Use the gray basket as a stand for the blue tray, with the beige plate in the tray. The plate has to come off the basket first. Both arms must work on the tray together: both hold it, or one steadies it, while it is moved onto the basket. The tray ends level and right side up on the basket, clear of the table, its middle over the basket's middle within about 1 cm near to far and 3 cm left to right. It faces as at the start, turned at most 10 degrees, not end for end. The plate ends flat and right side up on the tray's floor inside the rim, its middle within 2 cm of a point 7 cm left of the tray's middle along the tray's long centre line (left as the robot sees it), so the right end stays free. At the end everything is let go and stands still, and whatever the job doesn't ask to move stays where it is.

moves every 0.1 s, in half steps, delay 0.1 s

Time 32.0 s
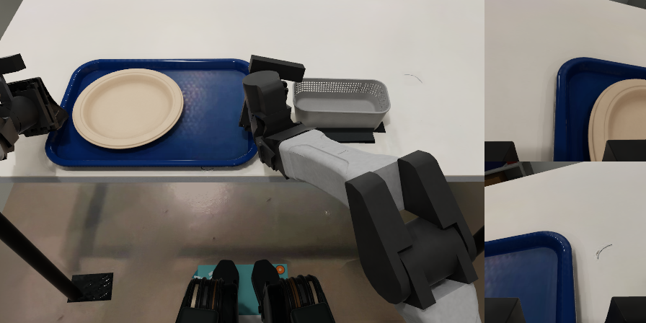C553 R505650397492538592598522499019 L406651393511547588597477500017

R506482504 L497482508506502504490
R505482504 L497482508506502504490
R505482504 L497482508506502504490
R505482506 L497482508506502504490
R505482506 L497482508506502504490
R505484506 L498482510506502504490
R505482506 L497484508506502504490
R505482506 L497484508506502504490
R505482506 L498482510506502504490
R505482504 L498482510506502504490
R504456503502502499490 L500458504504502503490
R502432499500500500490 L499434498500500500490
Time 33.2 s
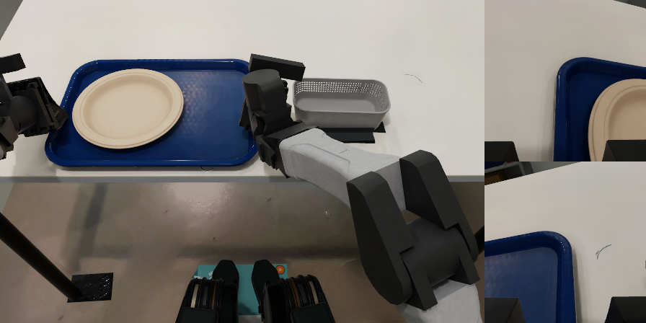C553 R505649396493540591598521499019 L406650392511548587597477500017

R502416499 L500418500
R497406504 L498406505
R497418511510500506490 L497408515511500503490
R494428514513502507490 L494410523516502505490
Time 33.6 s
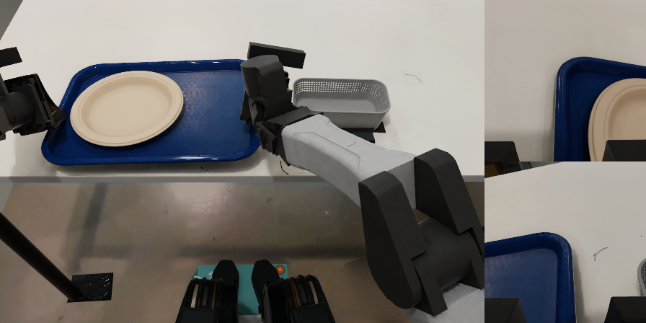C553 R506643394494545589598518498018 L407648388512556582597474503017

R493426517513502509490 L494400528522502507490
R491418518516502510490 L493390530524502508490
R494416519517502511490 L496386531526502507490
R499416521519502511490 L498384537529502508490
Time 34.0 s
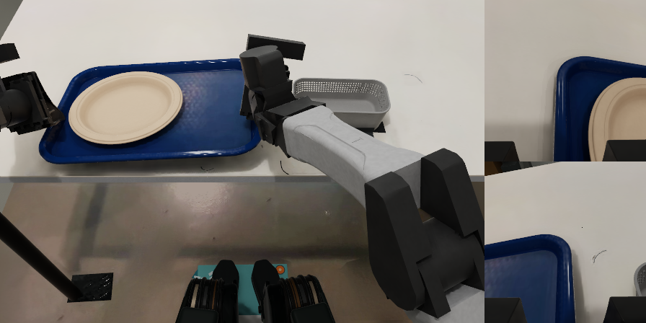C553 R506641394494547588599516498018 L407646387512558580596474505017

R505410522520502512490 L505374540531504509490
R510402524522502513490 L511362544534504510490
R517392525522502513490 L516350545537504510490
R515398529525502514490 L509354549539502511490
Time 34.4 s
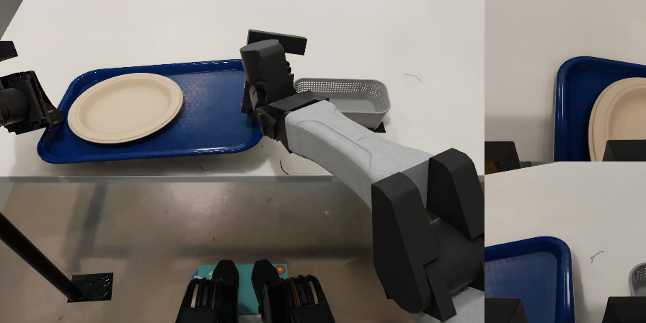C553 R507637393494548588599516498017 L408644385512561578596472506017

R511410530525502514490 L505358554540502513490
R515410530525502514490 L510354555542502512490
R510422529522502513490 L505364554540504513490
R525412528522502513490 L520354553542504512490
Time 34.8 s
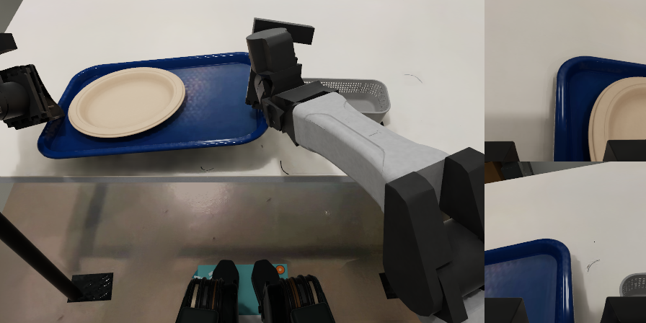C553 R509633393494547588599516498016 L410641385512561578596473507017

R523416527522502513490 L517356554542504512490
R518420527522502513490 L512360554542504512490
R529414526522502513490 L524352555544504511490
R523426522522502513490 L517362552542504512490
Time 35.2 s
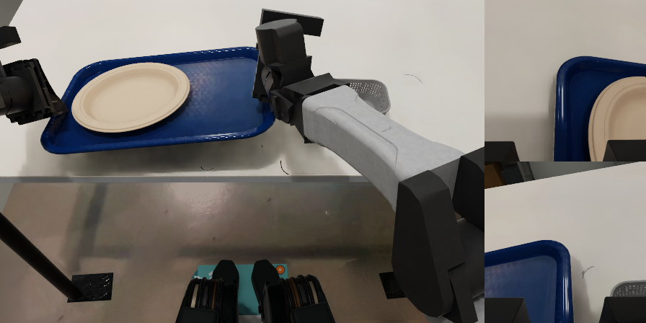C553 R512629394494546589599517498016 L413638385512561578596473506017

R545428522520502512490 L542360551542504512490
R538434521520502512490 L533366553542504512490
R557432523522500511490 L550366551542502512490
R549438522522500511490 L545374549541502510490
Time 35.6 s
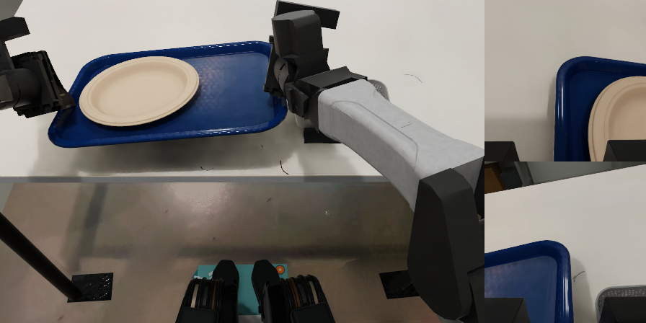C553 R519625393494546589598518497016 L420633386512561579597474505017

R563446522521500510490 L559384546540502509490
R573448524522500509490 L569388548542500508490
R577450524522500509490 L574390548542500508490
R585446526525500510490 L583388552544500507490
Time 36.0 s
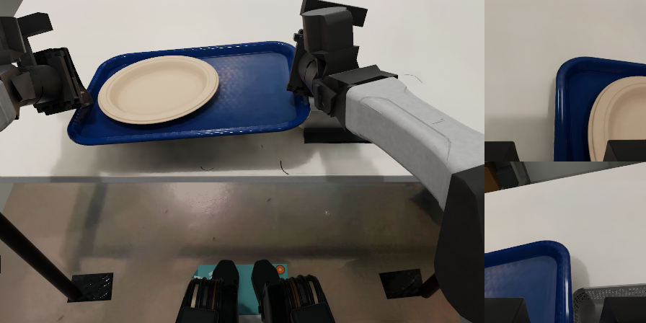C553 R529626392494548588598518497016 L430634384512562577597475505017

R587440530527500509490 L585382556547500508490
R558436531530500510490 L556380557547500505490
R552434532530500510490 L551378555547500505490
R557434532530500510490 L559380555547500503490
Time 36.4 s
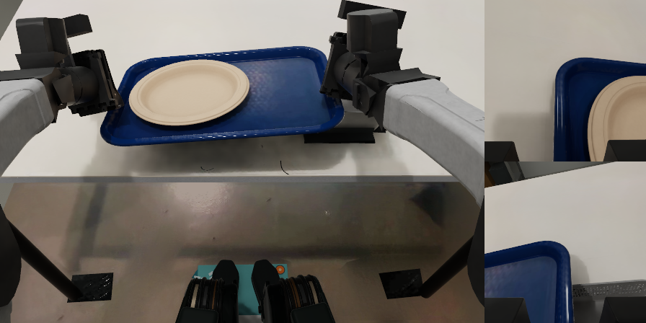C553 R543626392495548587598518496016 L443634385512562577597477503017

R568438528530498510490 L576382551546500501490
R582438528529498508490 L581386553546498501490
R592438527529500508490 L591388555546498501490
R592438527528500506490 L592388552545498500490
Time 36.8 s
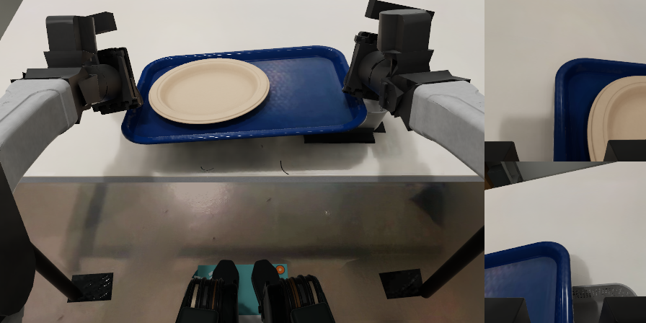C553 R555626392495549587598519495016 L456633385512562578598479502017

R583436527530498505490 L583390552544498498490
R583436527530498505490 L582390550544496498490
R585438526530498505490 L584392551543496496490
R585438526530498505490 L585390553543496496490
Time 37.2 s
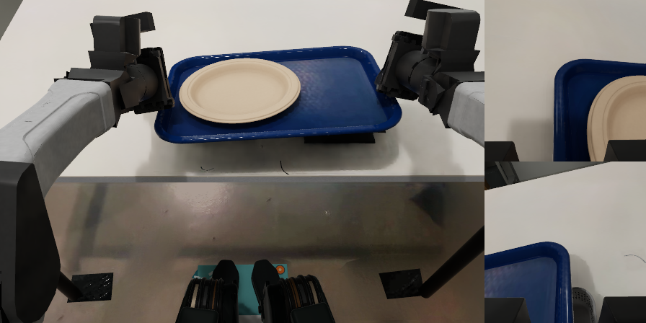C553 R569626391494549587598521495015 L469632384511561578598480502017

R590438526530498502490 L588392554542496494490
R594436526530500502490 L593392556542498494490
R590438526530500501490 L589402556538496492490
R590448526529500499490 L593424554536496491490
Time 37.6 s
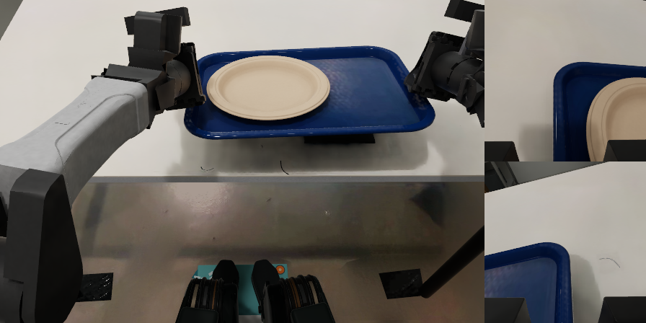C553 R582626390494548588597523494015 L482627385511557581598482499017

R591456528528498497490 L593448551530496489490
R574460532528496497490 L578458548529494490490
R560482534528496497490 L565476548528494488490
R547504539526494498490 L551488548529494490490
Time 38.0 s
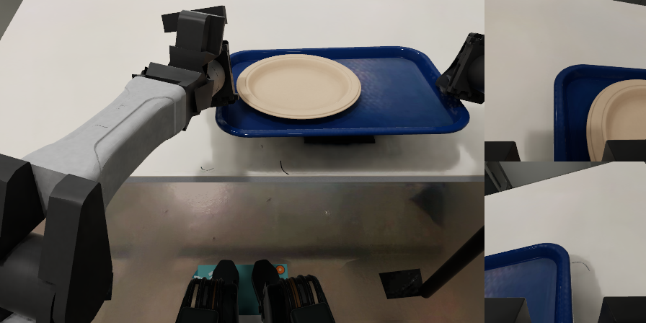C553 R594625389496546588597522493015 L494630384512557581598483498016

R528510542526494498490 L539480550529494487490
R516526541524494499490 L528488551529494487490
R512532537522494500490 L524494546528494488490
R510534533521494501490 L523496545528496488490
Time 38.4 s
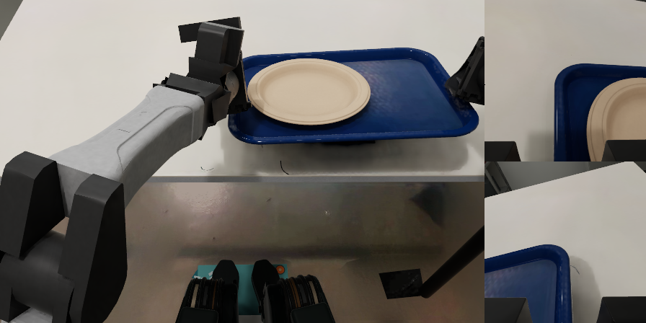C553 R596627391496544590597522494014 L496633385511555583599483499016

R510540529518496500490 L522502543525496487490
R510546524514496502490 L522504538523498488490
R510550520512496501490 L523506536519498488490
R509552518510496502490 L521510532517498489490
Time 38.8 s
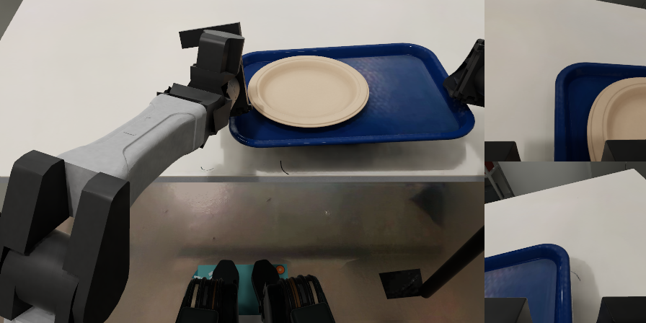C553 R596629393495539592598522496014 L496635387510552585598482499016

R509556513507498501490 L522512529515500490490
R508560512505498502490 L521516528515500490490
R508564512 L522522525513500491490
R509562509 L521522523512500489490
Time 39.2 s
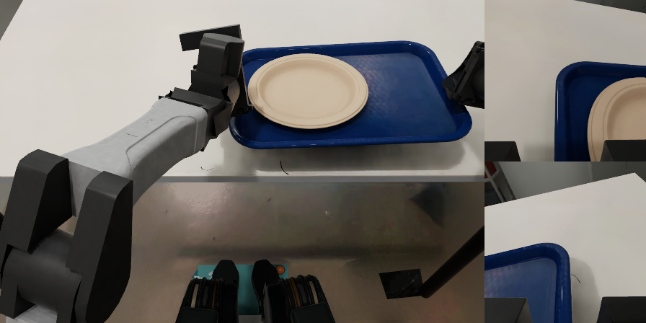C553 R596630394495537593598521497014 L496636388510550586598482499016

R508562507 L522520520511502490490
R509560504 L521518519509502491490
R509560504 L521516519509502491490
R509560504 L520518517509502491490
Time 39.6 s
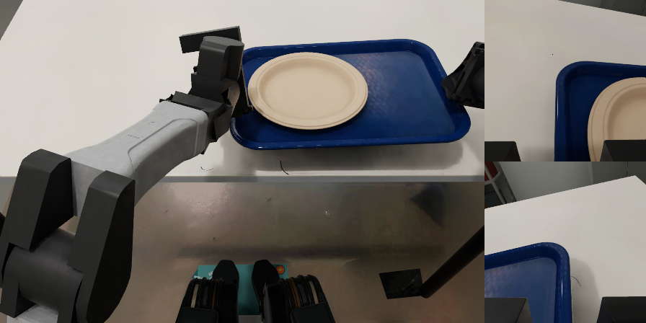C553 R596630394495536593598521497014 L496636389510549587598482499016

R509560504 L520518517507502492490
R509560504 L520516517507502492490
R508560503 L520516517507502492490
R507556501 L520516517507502492490
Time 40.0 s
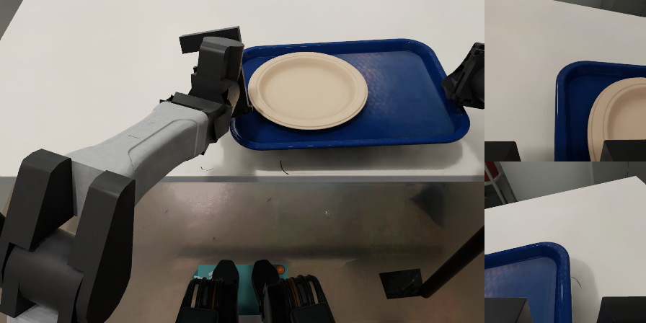C553 R597631395494535594598521498014 L496635389510548587598481499016

R506544499 L521520514505502493490
R504532498 L520522512504502491490
R504526498 L520522512504502491490
R504526498 L520522512504502491490
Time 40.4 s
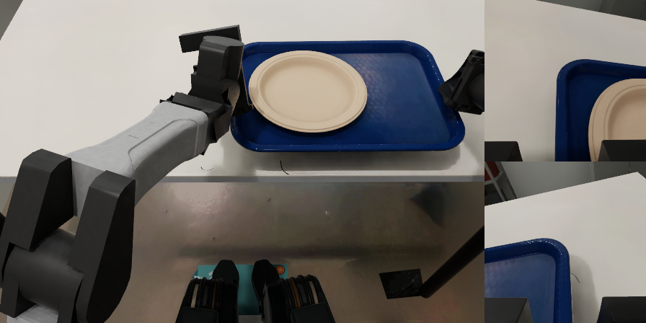C553 R597634394494535593598521498014 L496635389510547588598481499015

R504526498 L520522512503502492490
R504526498 L520522512503502492490
R504524498 L519520511503502492490
R504522498 L519518511504502494490
R503520496 L519520511504502494490
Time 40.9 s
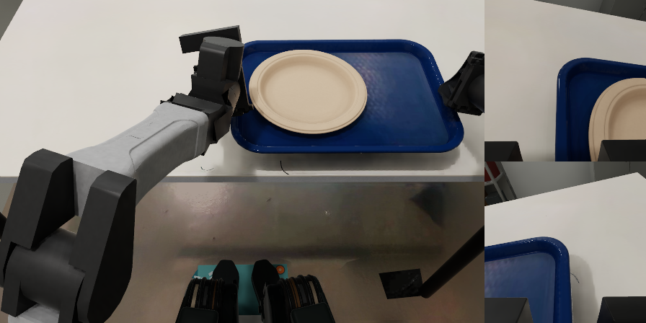C553 R597635395494535594598521499014 L496635390510547588598481499015

R503520496 L519520511504502494490
R503520496 L516520510504502494490
R503520496 L516520510504502494490
R503520496 L516520510504502494490
R503520496 L518520509504502494490
R503520496 L518520509504502494490
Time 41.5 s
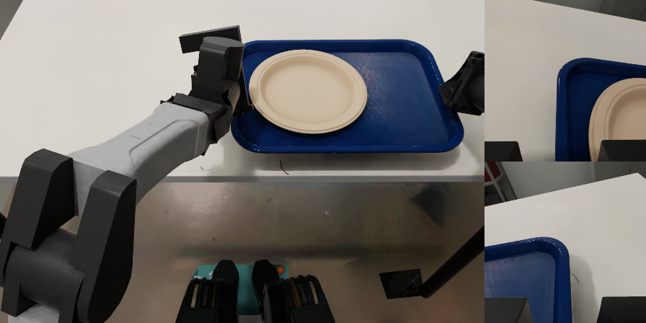C553 R597635395494534594598521499014 L496635390510546588598481499015

R500520496 L515520508502502495490
R500518496495500503490 L513520507501502493490
R499518494495500503490 L512520505
R499518494495500503490 L512520505
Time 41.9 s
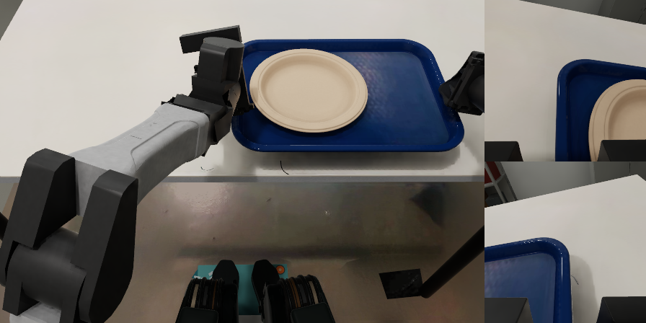C553 R597635395494533594598521499014 L496635390510545589598480499015

R499518494495500503490 L513520504
R499518494495500503490 L515520503
R499518494495500503490 L515520503
R499518494493502504490 L515520503
R499518494493502504490 L515520503
R499518494493502504490 L515520503
R499518494493500504490 L513520503
R496520493493500504490 L509520500
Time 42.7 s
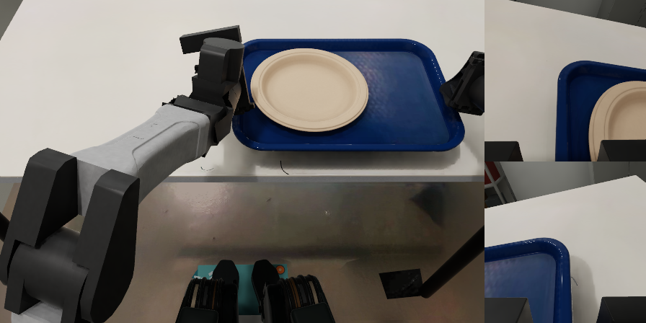C553 R598635395494533594598521498014 L497635392511543589598479499015

R495518494492500502490 L505520497
R493518495492498502490 L504518494494500501490
R490518494492498502490 L501518493494500501490
R490518494492498502490 L498520492492500502490
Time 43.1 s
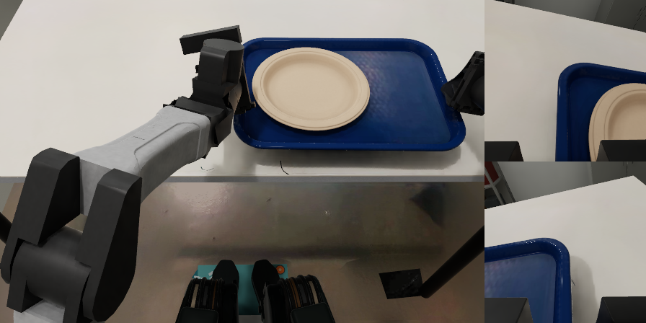C553 R599634395495533594598521498014 L497635392511542590597478498014

R490518494492498502490 L496518493492500502490
R493520495492498502517 L496520493492500502516
R495520494492498502517 L496520493494500501516
R496520493492498502521 L494520492492500502521
R494508496 L492504493
R495494496 L493496490
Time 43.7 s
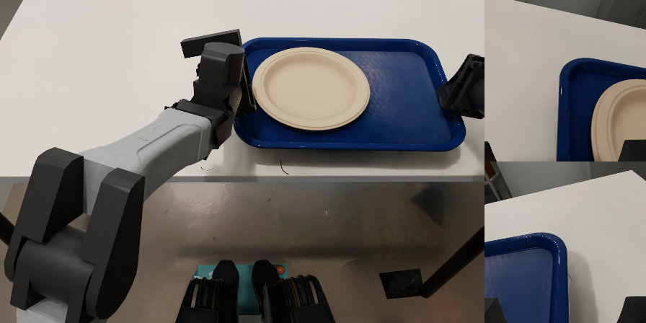C553 R599637395496535594598521497033 L498637392511543590597477498034

R495486494 L495488487
R495460489 L495462482
R495436485 L495438478
R494410467 L492410462
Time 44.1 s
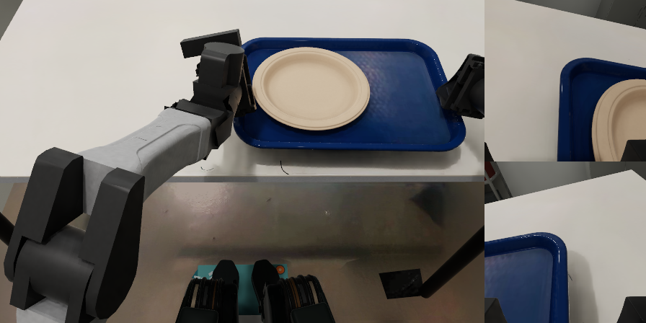C553 R599637394495538592597522496034 L497637391511545589597478499034

R497382450 L488384446
R499378433506496499500 L485380427
R495382428513496498500 L483380423508498498500
R486400433515492499500 L490384431516498496500
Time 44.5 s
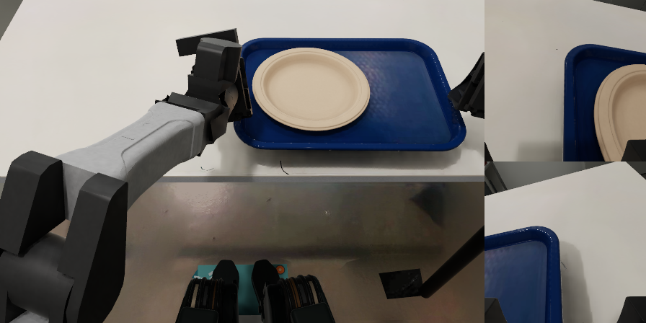C553 R603630383499542591597522491034 L494634380511554584598480500035

R480418456513490500500 L497388459520498494500
R478430466515488499500 L499394471521498494500
R477432473515488499500 L497396481523496493500
R477430472517488498500 L495396482525496492500
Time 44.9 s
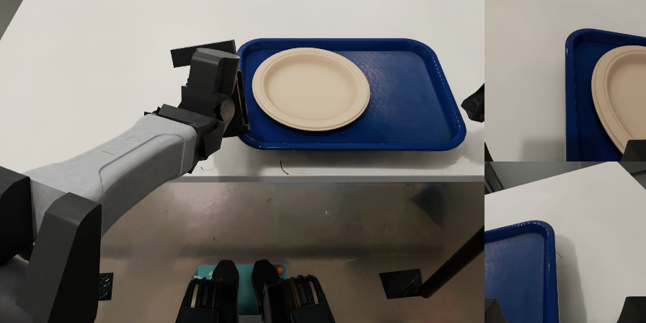C553 R603631375498545589597522491034 L494634372511556582598481499035

R479418481521488498500 L496394488526496494500
R480412488523490497500 L495396494526496494500
R481410494523490497500 L496396497526496494500
R479412495523490497500 L498396496525496492500
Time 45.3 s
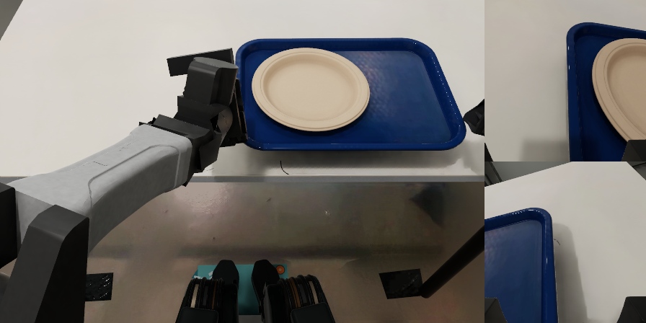C553 R603631372498546589597523490034 L493634369511556582598482500035

R479414495523488497500 L500396496525496492500
R480418492523488497500 L501396497527496491500
R481418498523488497500 L502396504527496491500
R480418506523490497500 L503394510527496491500
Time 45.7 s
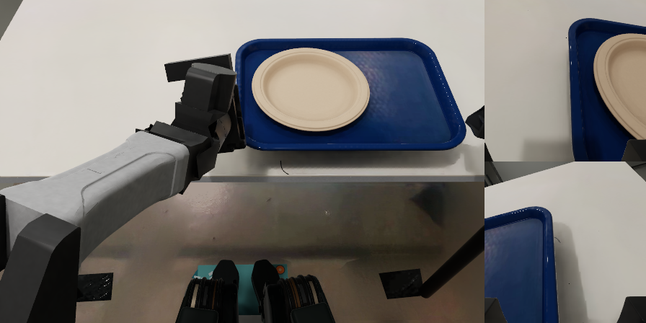C553 R603631369498546589597523490034 L493634366510556582598482500035

R480416510523490497500 L504394516527496491500
R479416511522490495500 L504394516527498491500
R479418511522490495500 L504394516527498491500
R479418511522490495500 L504394516527498491500
R479418511523490497500 L504394516527498491500
R479418511523490497500 L504394516527498491500
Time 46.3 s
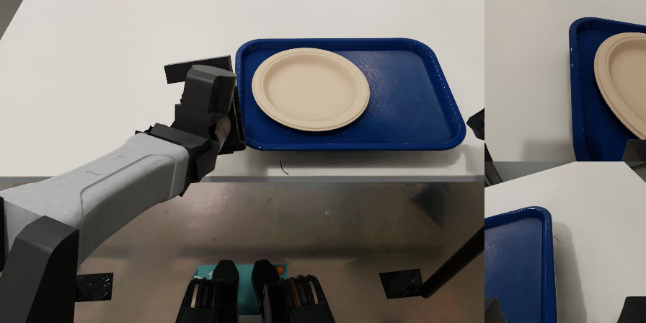C553 R603630369498545589597523491034 L493633366511555583598481500035

R478418509521490498500 L504400516527498491500
R478418509521490498500 L505418513521498494500
R478418509521490498500 L503448510513498495500
R478418509521490498500 L502478504
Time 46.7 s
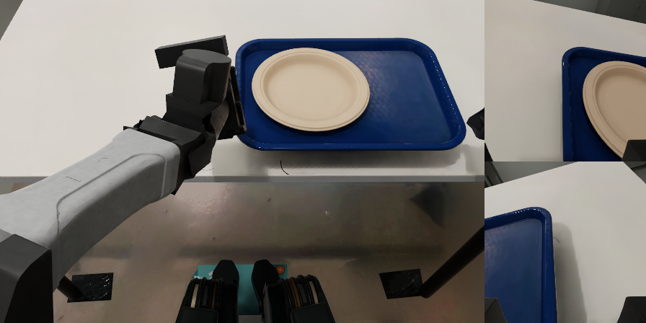C553 R603630369498545589597523491034 L493623367512547588598478499035

R478418509521490498500 L501488502
R478418509521490496500 L501488502
R479424508521490496500 L501488502
R486444507515492499500 L501488502
